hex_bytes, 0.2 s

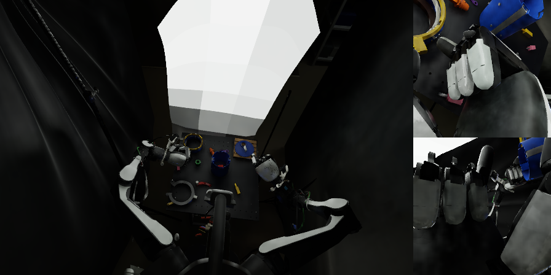R 287 1000 543, -48 70 53, 61 70 -38, 64, tips 36 117 70, 40 28 77, 22 74 4, 36 74 -10, 49 73 -28. L -92 1091 660, 29 63 72, 87 13 -47, 25, tips 25 -96 83, 24 -44 85, 23 -73 23, 40 -70 12, 57 -68 2. Camera 1168, 2 83 56, 100 -3 0

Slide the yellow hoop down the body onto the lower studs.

80080080080080080040D8008008008008008008008008008008008008008008007EC7FF832800800800AB3800800800800800800800800800800800800800800800
